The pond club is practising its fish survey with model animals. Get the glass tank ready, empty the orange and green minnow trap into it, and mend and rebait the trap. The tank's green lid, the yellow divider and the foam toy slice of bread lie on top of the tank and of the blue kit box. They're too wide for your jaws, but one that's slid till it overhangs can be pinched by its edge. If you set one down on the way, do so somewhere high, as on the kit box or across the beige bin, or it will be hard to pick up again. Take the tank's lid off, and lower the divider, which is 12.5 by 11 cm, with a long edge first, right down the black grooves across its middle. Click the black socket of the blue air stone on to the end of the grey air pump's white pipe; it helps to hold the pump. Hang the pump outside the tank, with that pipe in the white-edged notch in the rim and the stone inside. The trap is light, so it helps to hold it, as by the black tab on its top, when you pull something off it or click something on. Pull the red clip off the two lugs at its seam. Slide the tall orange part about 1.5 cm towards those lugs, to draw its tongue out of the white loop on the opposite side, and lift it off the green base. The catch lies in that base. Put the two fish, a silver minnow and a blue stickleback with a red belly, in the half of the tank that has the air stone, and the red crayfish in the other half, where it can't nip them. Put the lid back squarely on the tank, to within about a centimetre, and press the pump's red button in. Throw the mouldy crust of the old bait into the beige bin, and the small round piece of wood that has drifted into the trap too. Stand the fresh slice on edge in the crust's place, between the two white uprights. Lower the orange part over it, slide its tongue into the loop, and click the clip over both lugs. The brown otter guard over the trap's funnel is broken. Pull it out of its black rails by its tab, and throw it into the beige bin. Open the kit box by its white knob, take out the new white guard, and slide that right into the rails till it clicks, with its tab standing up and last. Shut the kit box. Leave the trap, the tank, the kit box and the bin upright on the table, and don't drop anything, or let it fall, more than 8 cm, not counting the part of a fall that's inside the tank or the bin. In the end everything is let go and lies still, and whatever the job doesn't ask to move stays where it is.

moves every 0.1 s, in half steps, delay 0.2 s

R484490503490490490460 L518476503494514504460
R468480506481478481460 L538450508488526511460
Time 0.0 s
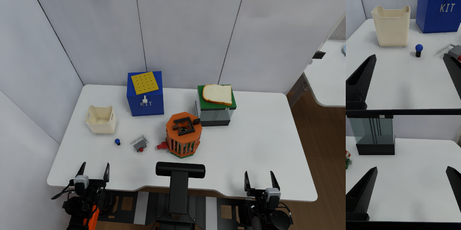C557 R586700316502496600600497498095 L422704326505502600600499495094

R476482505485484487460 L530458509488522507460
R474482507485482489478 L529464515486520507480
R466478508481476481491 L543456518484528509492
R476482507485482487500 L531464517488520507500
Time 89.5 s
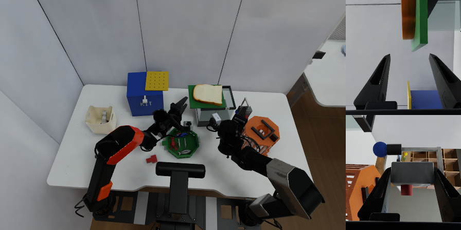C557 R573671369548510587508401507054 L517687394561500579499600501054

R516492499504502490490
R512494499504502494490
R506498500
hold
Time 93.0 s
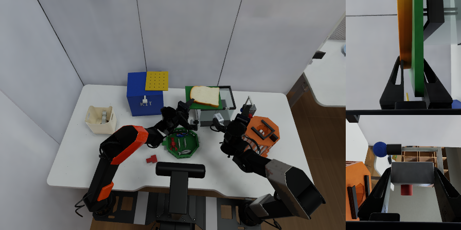C557 R576669369550504586500400504054 L524687395563505577496600497018

L440462493506498494490
R481504515 L438460493506496494490
R459506532500500502490 L429462489506498496490
R444510543 L415466488506496496490
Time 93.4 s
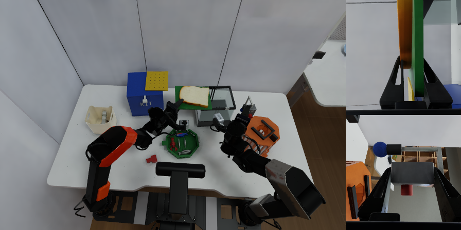C557 R576670369550504586500400504054 L512685393562505578496600497018

R459506528 L438464495506496494490
R470514534 L440464493506496494490
R470520545 L431468489506498496490
R465528556 L413470488506496496490
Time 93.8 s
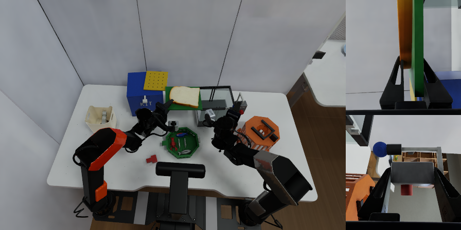C557 R568672376550505586500400505054 L500683390562504578497600497018

R478522537 L438468493508496496490
R491532512 L439468491508496496490
R498544498 L431472487506496496490
R498564496498500498490 L413474488506494496490
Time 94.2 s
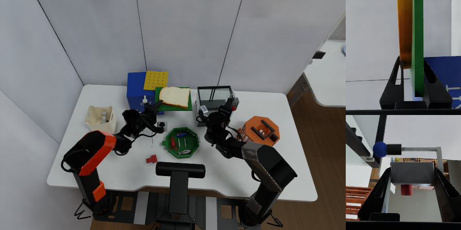C557 R563676384550505586501400505054 L489682389562504579497600497018

R496550498496500496490 L440472493508496496490
R498542498 L440472493508494498490
R498540496 L431478489506496498490
R498550496 L413480488506494498490
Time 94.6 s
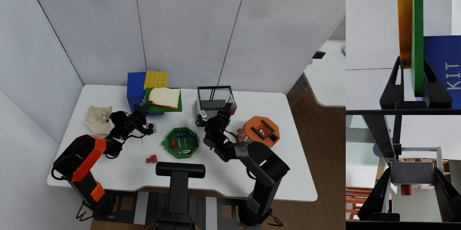C557 R563685384550505586500400505054 L478681387561504579497600497018

R498540498 L440480493506494498490
R496536498 L439480491506494498490
R496534498 L431482487506496498490
R496544498 L413484488506492498490
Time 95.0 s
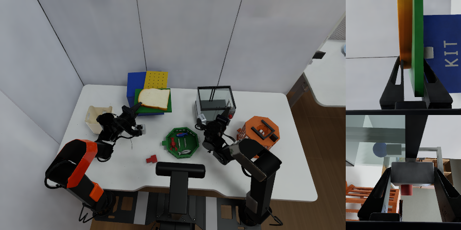C557 R564693383551504586501400505054 L467681385560504580498600497018

R496534498 L440482493508494498490
R498516498 L440484493506494498490
L431490489504496498490
R498498498 L415492490506492498490
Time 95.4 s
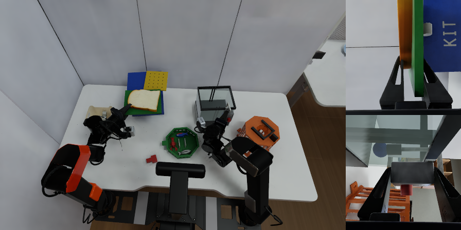C557 R564699383551505586500400505054 L455681382559503580498600497018

L442488493506492500490
L440492495504492500490
L431494489
L420498492502492500490
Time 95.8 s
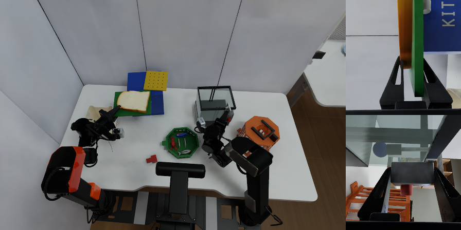C557 R564699383551504586501400505054 L444681381558502581500600498018

L440498497502492500490
L450498498502492500490
L454496496
L456496496
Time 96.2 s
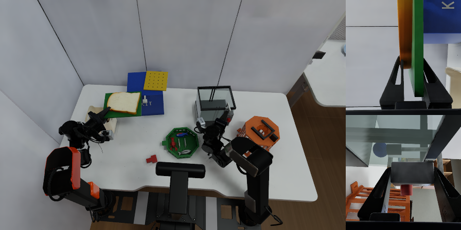C557 R563699383550504586501400505054 L433681379557501582500600498018

L462494498
L468494500
L472494499504496500490
L476494499
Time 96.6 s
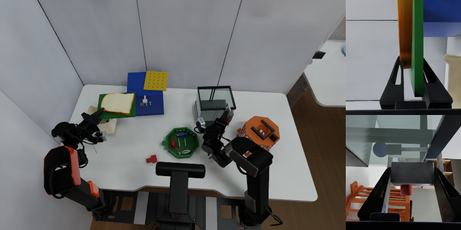C557 R563699383550504586501400505054 L427681378556501583500600498018

L478496499
L478498499
L478496499
L484494499
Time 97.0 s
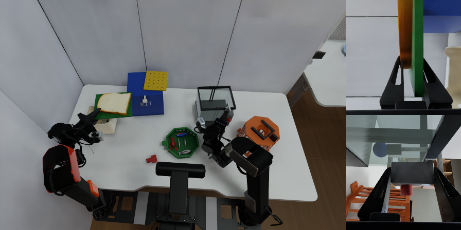C557 R563699383550504586501400505054 L424681377556500583501600499018

L490494500
L494494500
L496494500
L496494500
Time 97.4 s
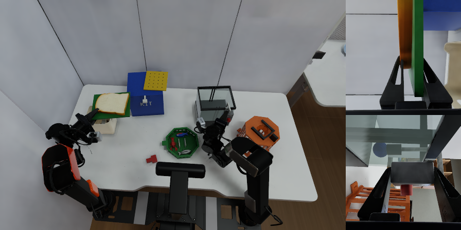C557 R563699383550504586501400505054 L422681377556500583501600499018

L496494500
L496494500
L498498500
hold
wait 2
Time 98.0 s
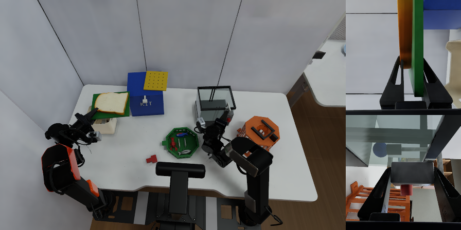C557 R563699383550504586501400505054 L421680377555500583500600500018

hold
R496502504
R490504508502500502490
R494514504
R498520502498500500490
R500518500
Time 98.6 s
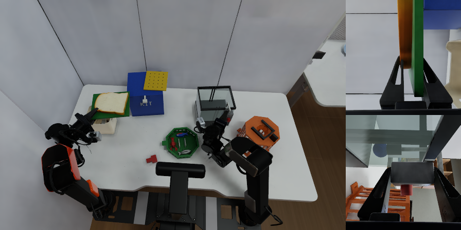C557 R563699384550504586502400503054 L421681377555500583501600500018

R496510502
R490506502502500500490
R494510502
R500516502498500498490
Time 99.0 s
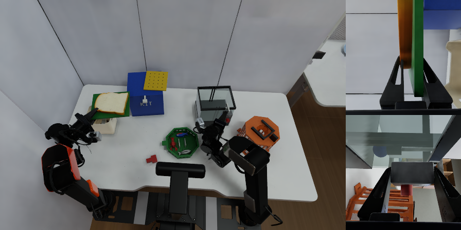C557 R562701383551504586501400504054 L421681377555500583501600500018

R506520502494500496490
R506518502496500496490
R502512502
R502506502
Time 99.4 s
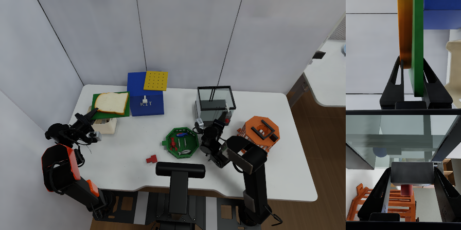C557 R562702383551504586501400504054 L421681377555500583501600500018

R502504502
R502504502
R502504504
R502502502
hold
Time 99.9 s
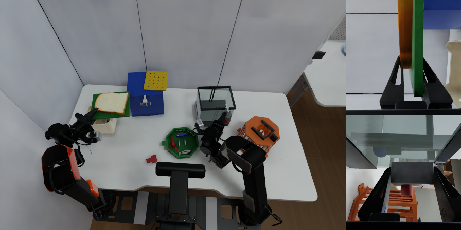C557 R562703384551504586500400504054 L421681377555500583501600500018

hold
hold
R500500500498500500514
R500500500498500500514
R500502500498500500512
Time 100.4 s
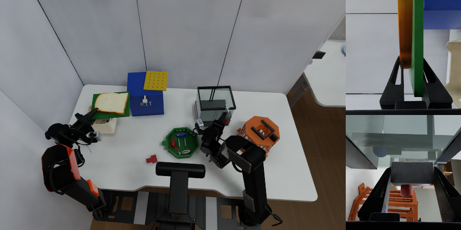C557 R562703384551504586500400504054 L421681377555500583501600500018

hold
hold
hold
hold
